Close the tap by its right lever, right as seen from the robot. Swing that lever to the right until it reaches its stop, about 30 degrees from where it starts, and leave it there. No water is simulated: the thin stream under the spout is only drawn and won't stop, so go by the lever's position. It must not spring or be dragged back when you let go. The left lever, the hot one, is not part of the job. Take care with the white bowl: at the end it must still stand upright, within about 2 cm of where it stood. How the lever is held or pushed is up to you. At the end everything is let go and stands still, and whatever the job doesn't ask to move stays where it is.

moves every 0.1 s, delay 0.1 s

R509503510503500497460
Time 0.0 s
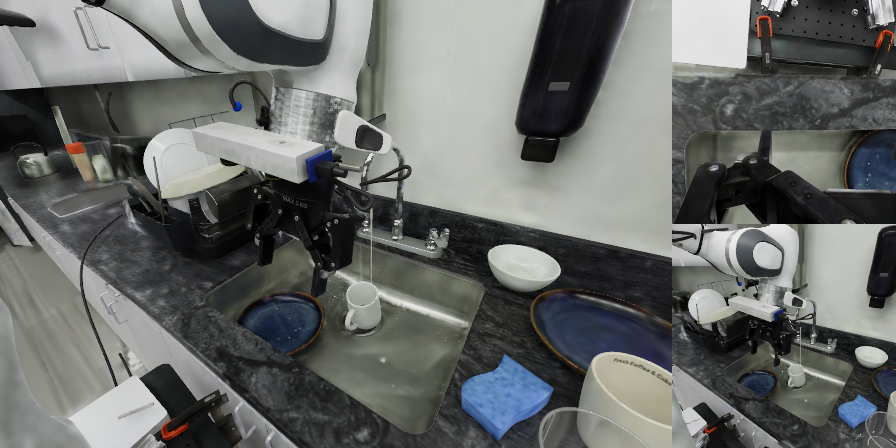C528 R480563325477596482420492560089e409467260

R519505519506501494460
R524508525507501493460
R524508525508501494460
R524507525508501494460
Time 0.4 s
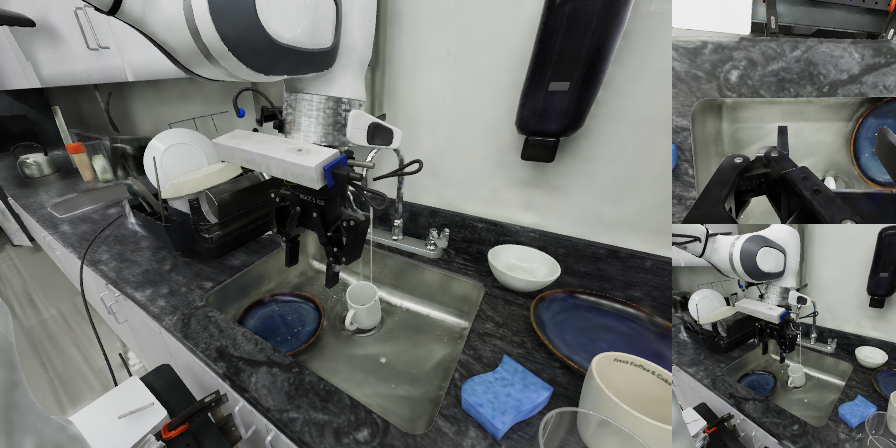C528 R490566334487599492421494561058e411466262

R524507525508501494460
R524507526508500493460
R524508526508500493462
R523508525508501493471
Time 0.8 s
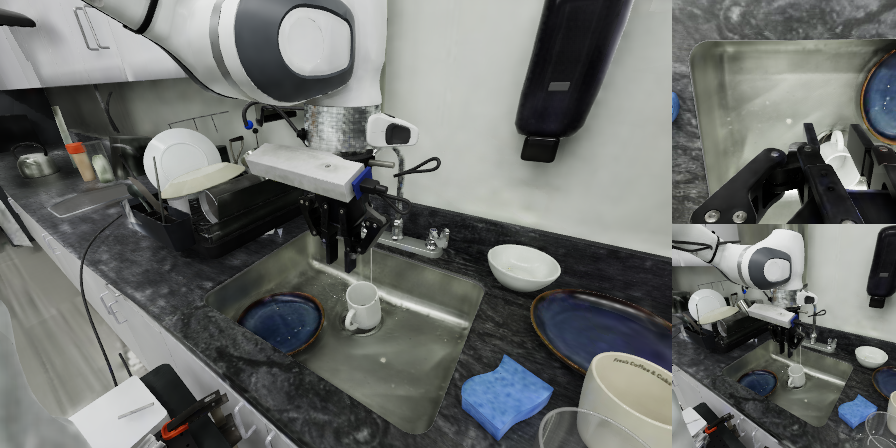C528 R500568344497600503421496561020e416465266

R524508525508501493480
R524508525508501493489
R524508525508501493500
R524509526508501493500
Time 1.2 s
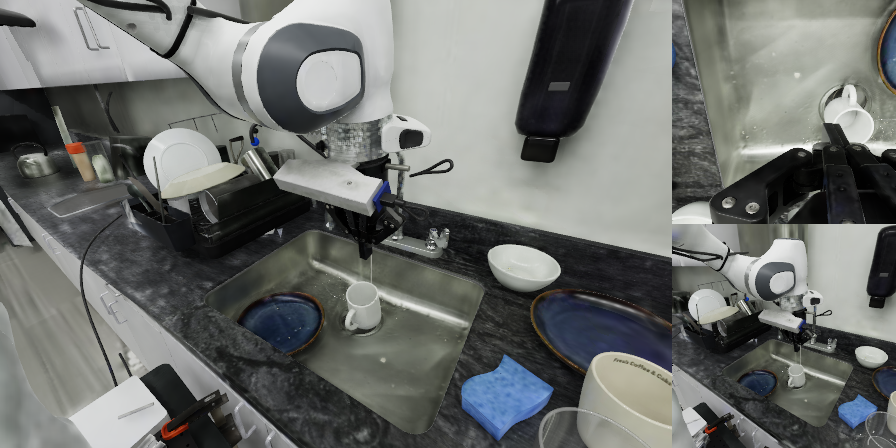C528 R511571355508599515422497562000e421464271

R523509525508500494500
R524509525508500494500
R525508525508501493500
R524509526507501493500
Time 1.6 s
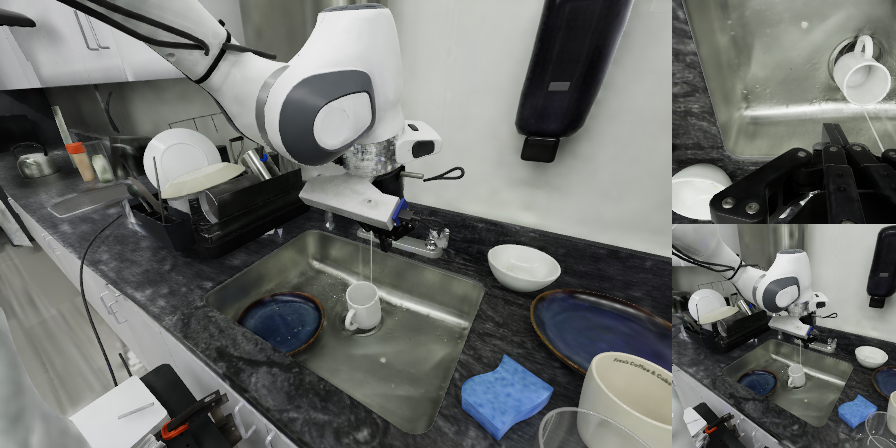C528 R521575365518595526422498563000e428463279

R523510526508500493500
R525510525508500493500
R524511524508501493500
R523511525505501495500
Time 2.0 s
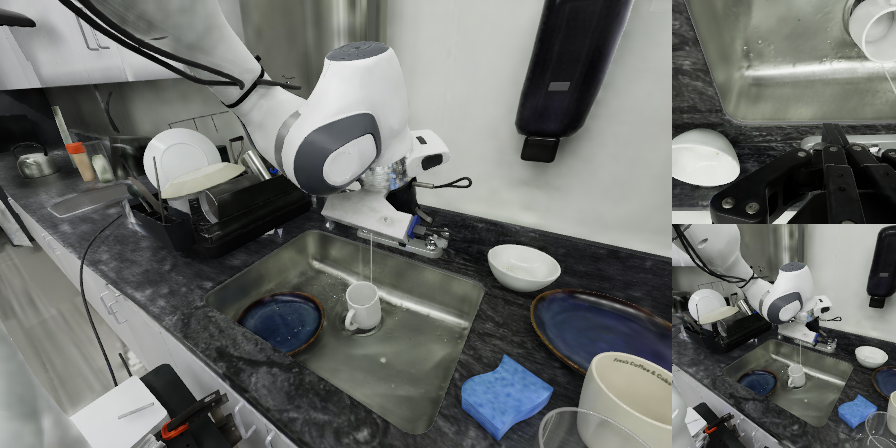C528 R531579375529589535423500564000e436465289

R523511525503500497500
R523510523502500498500
R515506514
R510505512
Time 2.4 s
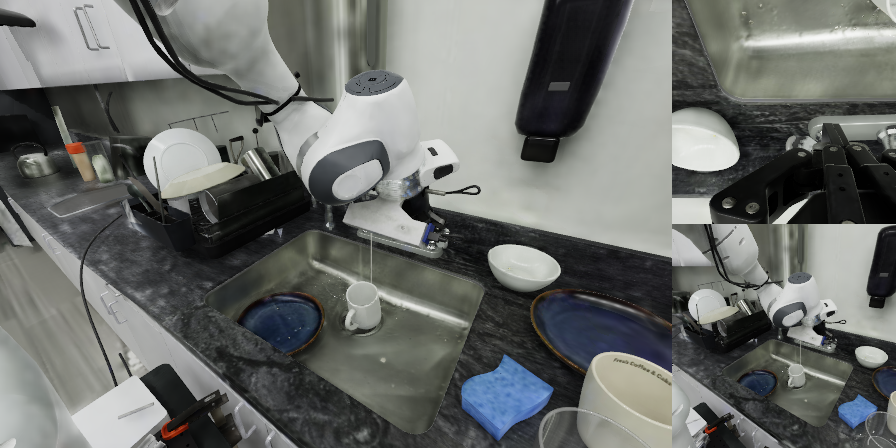C528 R540584383532587538423500564000e443468300

R510504511
R512506512
R510506510
R506503507
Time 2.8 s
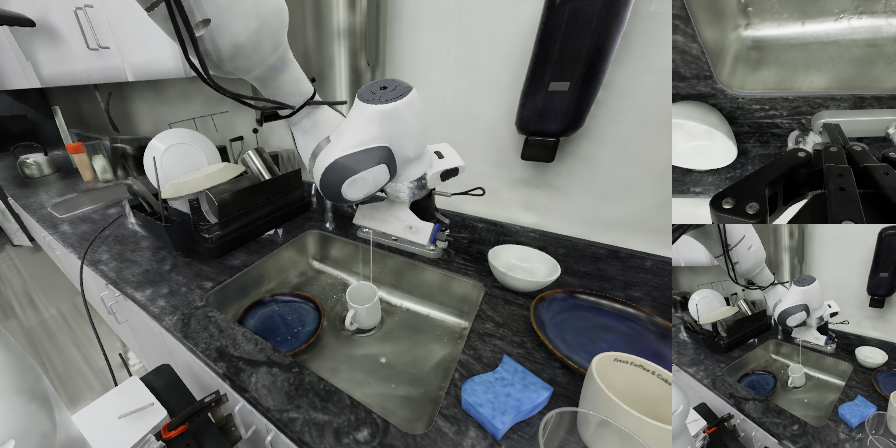C528 R544586387532587538423500564000e446470305

R505502506
R505503505
R505503506
R505503506
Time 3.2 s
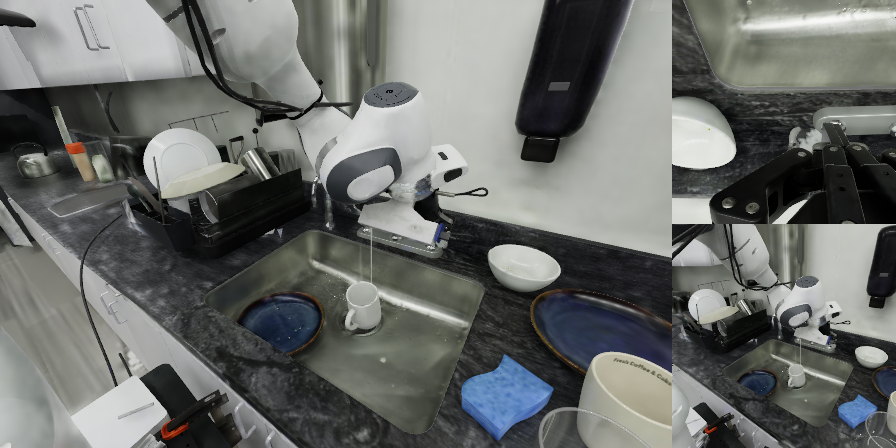C528 R546587389532587538423500564000e447471307

R505502505
R503501503
hold
hold
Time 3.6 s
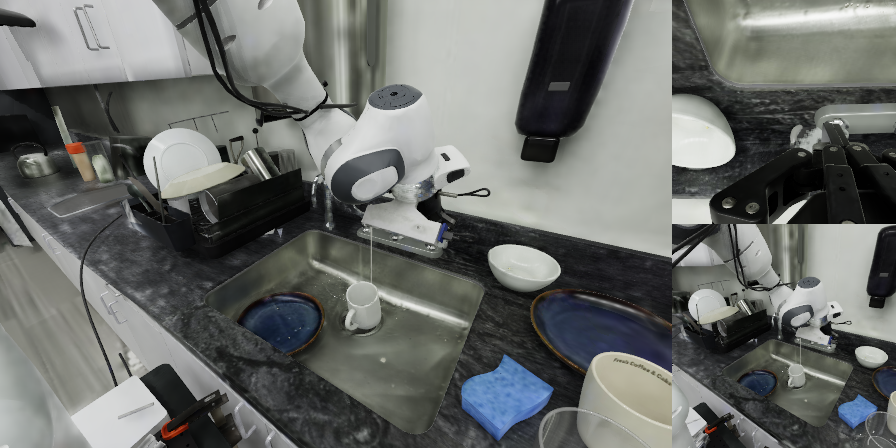C528 R547587390532587538423500564000e449472309

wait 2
R502501502
R504503504
R505504505
R505504505
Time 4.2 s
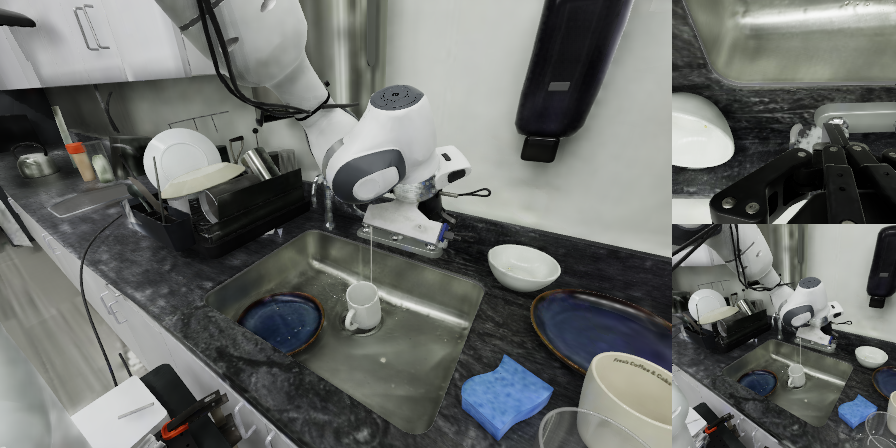C528 R548588392532587538423500564000e449473310

R505502504
R504502504
R504503504
R504504505
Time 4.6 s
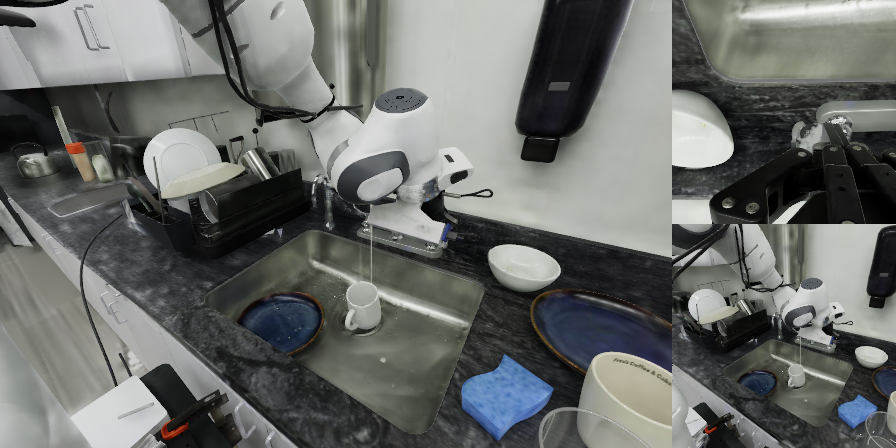C528 R549589393532587538423500564000e451474312

R505503504
R505503505
R505503505
R504504504
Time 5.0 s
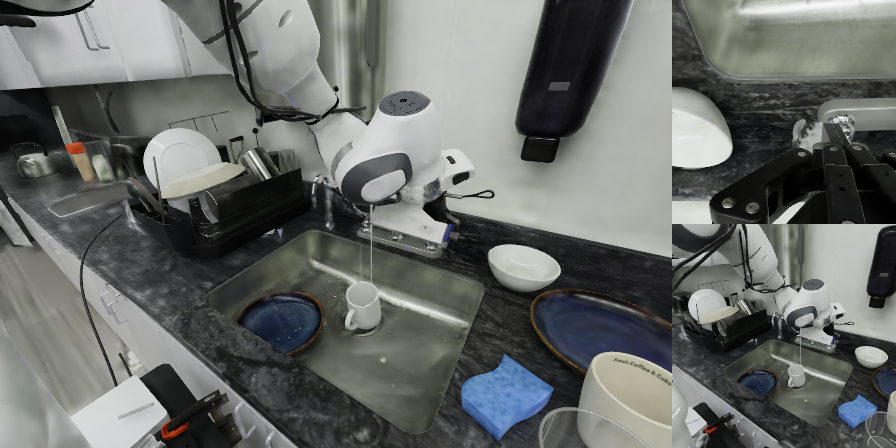C528 R551590395532587538423500564000e452475313

R504504504
R505503504
R505502504
R505503503
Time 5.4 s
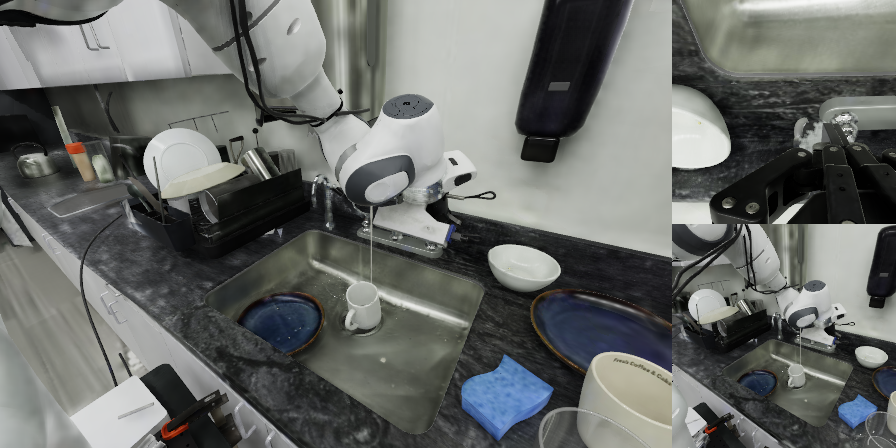C528 R553591396532587538423500564000e453477315

R505503504
R506503504
R507503502
R507502501
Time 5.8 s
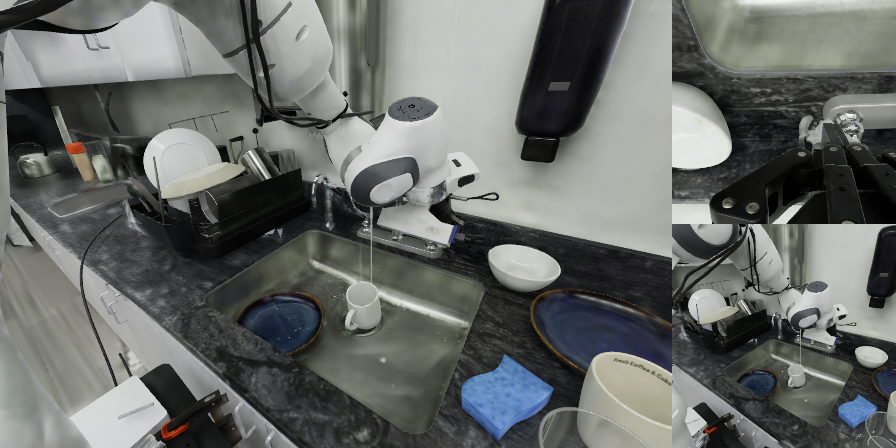C528 R555593397532587538423500564000e455478316

R506501501
R506501501
R507501501
R508501501
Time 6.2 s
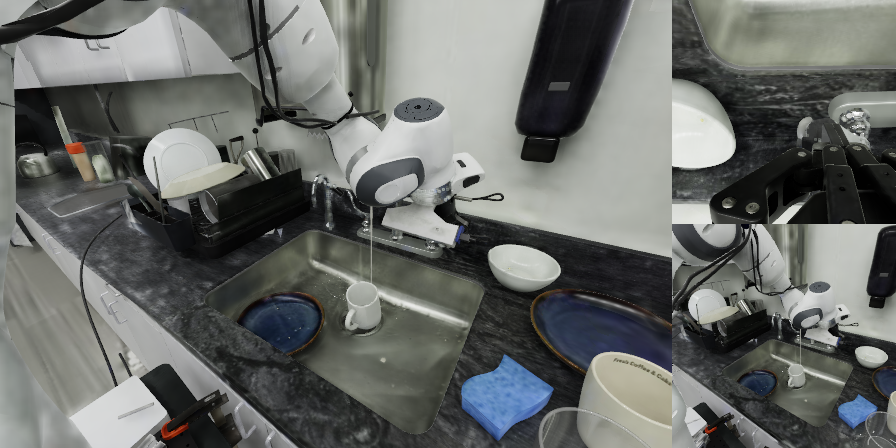C528 R558593397532587538423500564000e456479317

R508501502
R507501502
R506501502
R507500502
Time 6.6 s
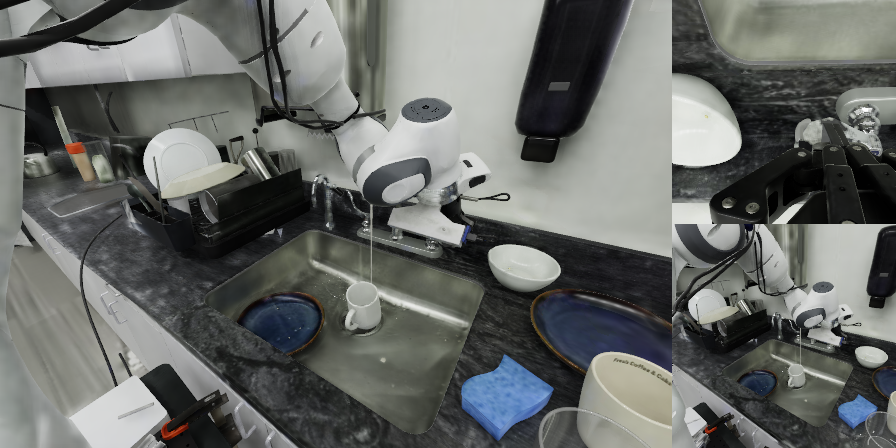C528 R560593398532587538423500564000e458480318

R507500503
R507500502
R507501502
R507501503
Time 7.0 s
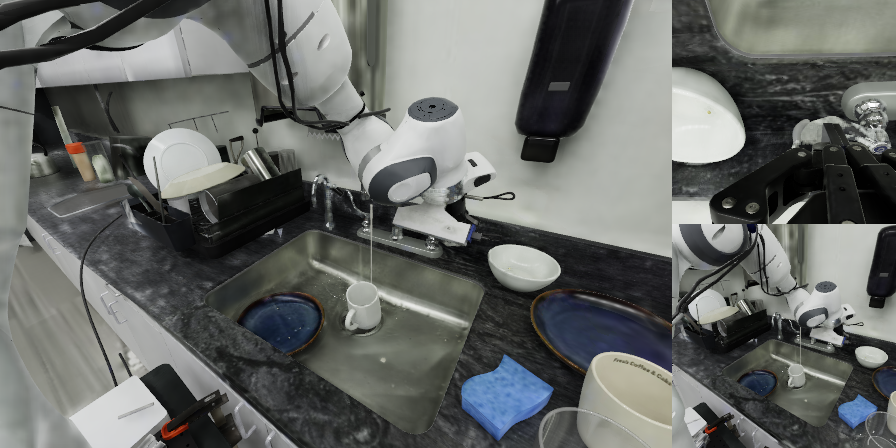C528 R563593399532587538423500564000e459481319

R507501503
R507500503
R507500503
R506500503
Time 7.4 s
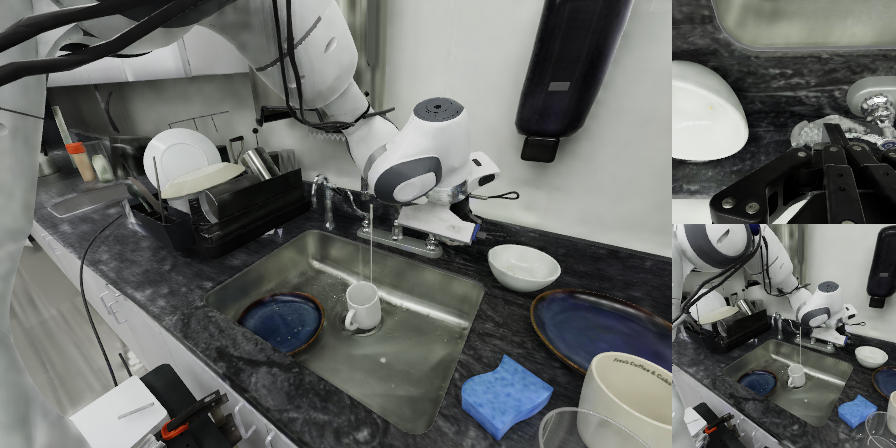C528 R565593400532587538423500564000e460483319

R500500500
R500500500500500500500
hold
hold
hold
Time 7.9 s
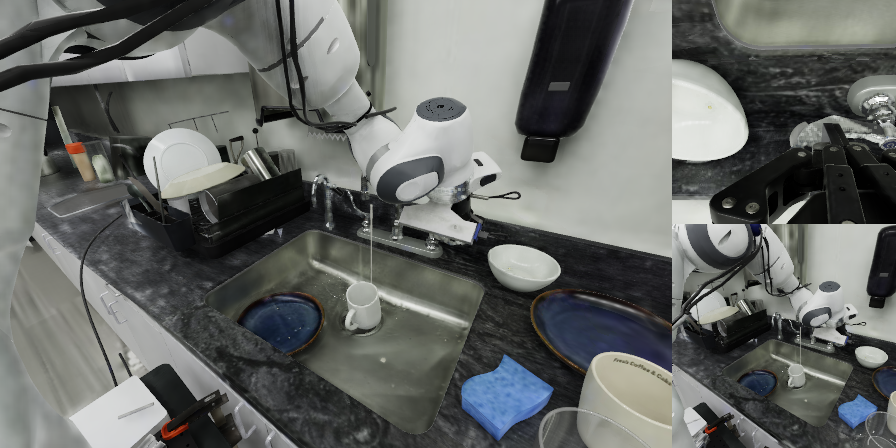C528 R565593400531587538423499564000e460482319

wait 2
R493495496
R487490491
R479477486500500500540
R477469485500500500540
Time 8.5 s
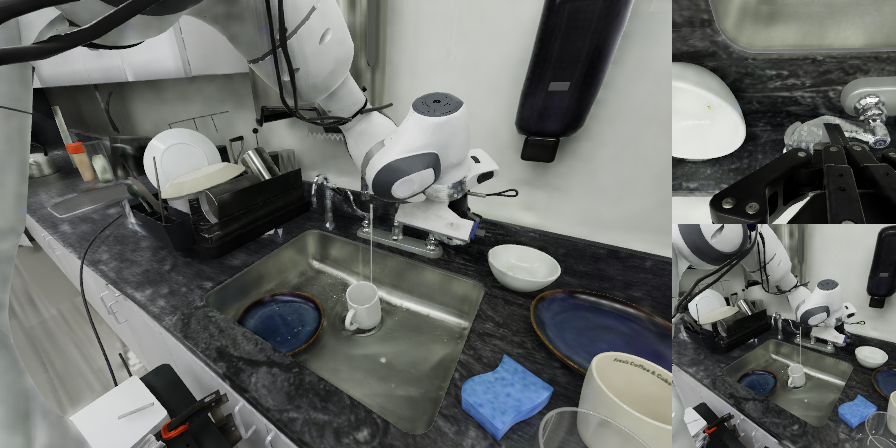C528 R561589397531587539423499563003e456479315

R478462486499500500540
R481461486499501500540
R486465489499501500540
R489470492500500500540
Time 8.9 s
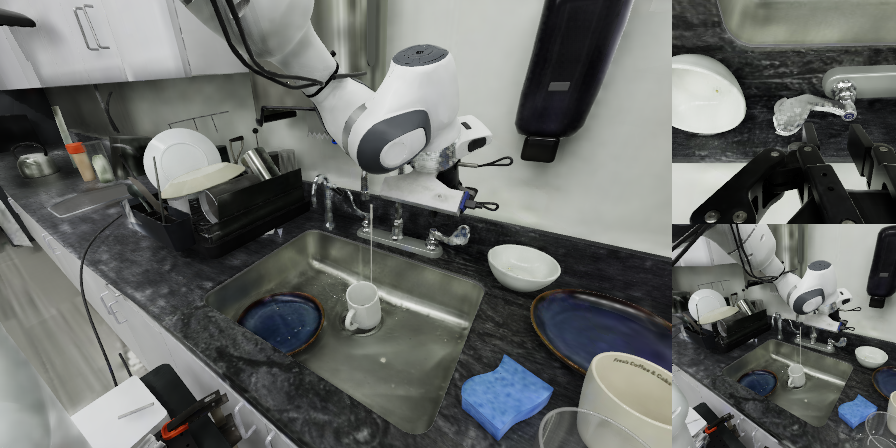C528 R553572393531587539423499563039e448471306

R495485496500500500540
R498497498499501500540
R500504500499501500533
R501501501500500500524
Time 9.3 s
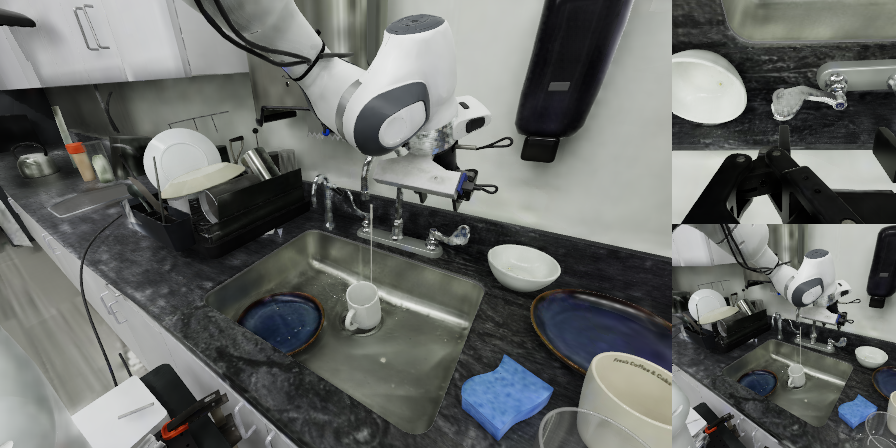C528 R551568392531587538423500563074e445469301

R501500500500500500515
R501501499500500500506
hold
hold
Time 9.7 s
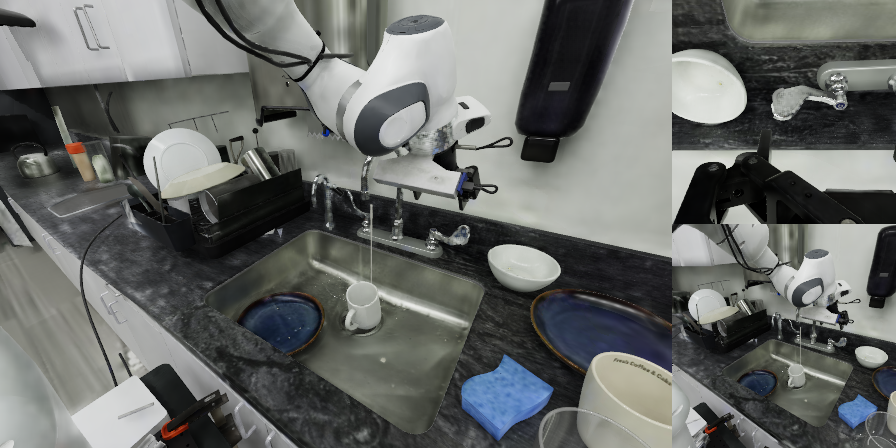C528 R551568391531587538423499563089e445469302

hold
hold
hold
hold
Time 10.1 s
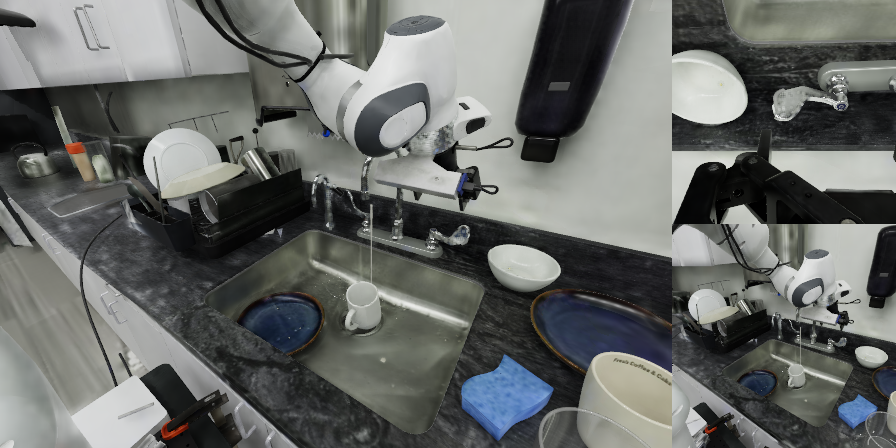C528 R552568391531587538423499563089e445469302

hold
hold
hold
hold
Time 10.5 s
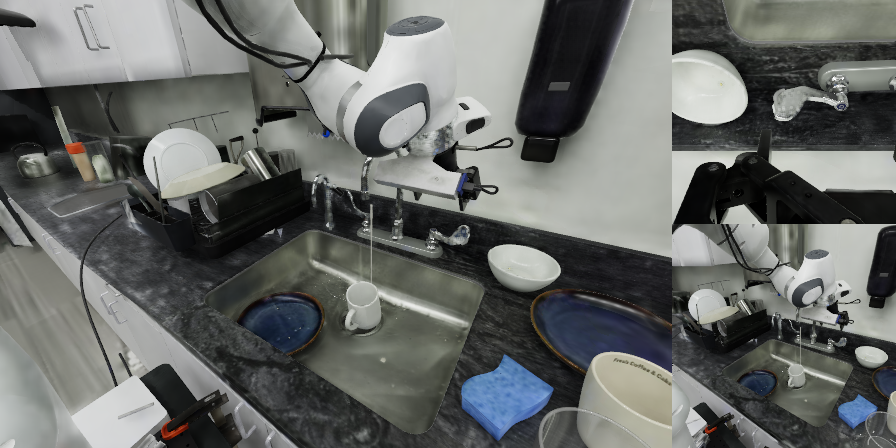C528 R552568391531587538423500563089e445469302

hold
hold
hold
hold
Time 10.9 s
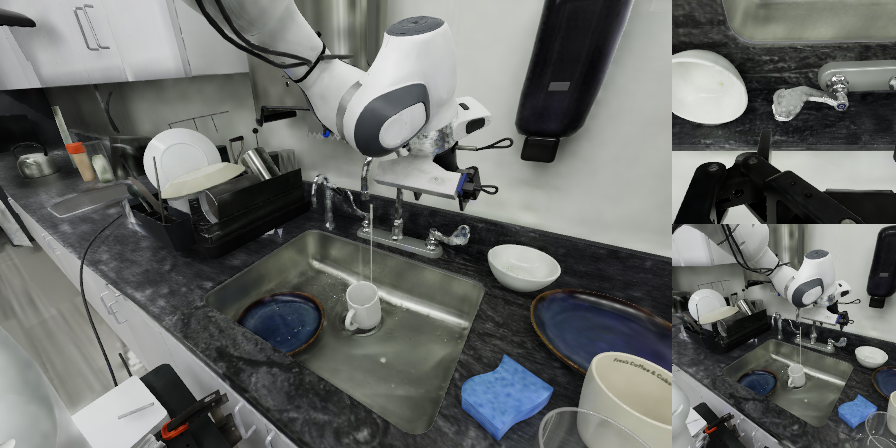C528 R552568391531587538423499563089e445469302

done
